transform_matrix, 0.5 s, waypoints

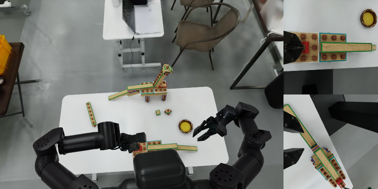R 311 -299 230, -29 62 -73, 57 72 39, 33. L 279 64 219, 0 -36 -93, -100 -2 0, 0. Camera 7 38 1464, 45 -2 -89, -7 -100 -1
right matrix: -0.765 0.574 -0.290 0.311 0.304 0.720 0.623 -0.299 0.567 0.389 -0.726 0.230; gripper: 0.033
left matrix: 0.015 -1.000 0.004 0.279 -0.933 -0.016 -0.360 0.064 0.360 0.001 -0.933 0.219; gripper: 0.000

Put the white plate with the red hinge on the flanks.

right matrix: -0.766 0.574 -0.290 0.311 0.304 0.721 0.623 -0.299 0.567 0.389 -0.727 0.230
left matrix: 0.013 -1.000 0.004 0.280 -0.953 -0.014 -0.304 0.042 0.304 0.000 -0.953 0.217
